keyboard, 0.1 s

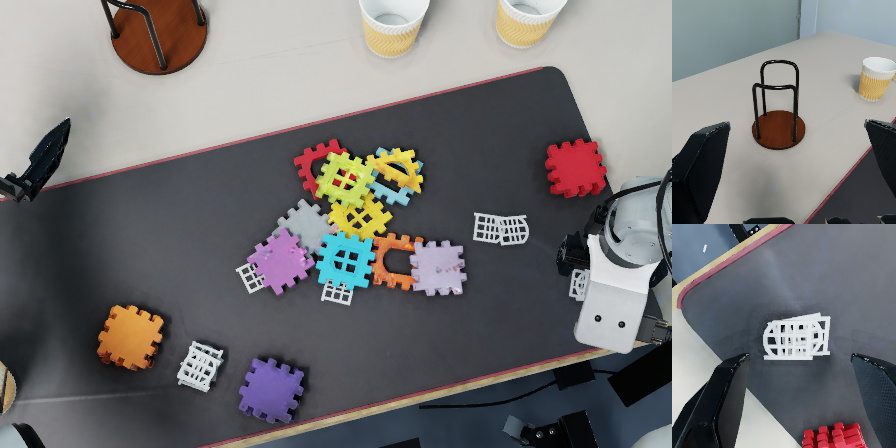R 249 893 253, 1 100 -1, -97 1 26, 58. L -266 745 358, 46 15 87, 88 0 -47, 82. Camera 929, 0 95 32, 100 0 0

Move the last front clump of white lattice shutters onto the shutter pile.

-
